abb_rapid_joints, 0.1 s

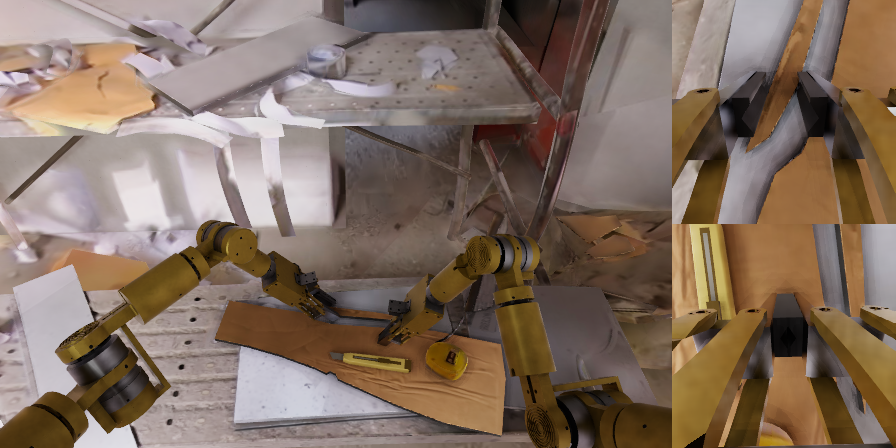R joints -55 95 98 -83 9 103 -63, 520 -95 33, 17 36 -92, 97 -24 9, 0. L joints 17 93 -31 -28 -74 60 45, 606 25 30, 15 -55 -82, -98 -18 -6, 26. Camera -43 3 935, 72 0 -69, -1 -100 -2
T_ROB_R: MoveAbsJ [-54.9,94.5,98.1,-82.6,9.4,103.0,-63.5], vmax, fine, tool0;
T_ROB_R: g_MoveTo 0.0;
T_ROB_L: MoveAbsJ [17.4,92.9,-30.8,-27.6,-74.4,60.3,45.2], vmax, fine, tool0;
T_ROB_L: g_MoveTo 25.8;

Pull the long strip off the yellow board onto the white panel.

T_ROB_R: MoveAbsJ [-54.6,94.6,97.9,-81.8,9.1,103.3,-63.5], vmax, fine, tool0;
T_ROB_L: MoveAbsJ [17.5,92.9,-30.7,-27.6,-74.3,60.2,45.2], vmax, fine, tool0;
T_ROB_L: g_MoveTo 12.2;
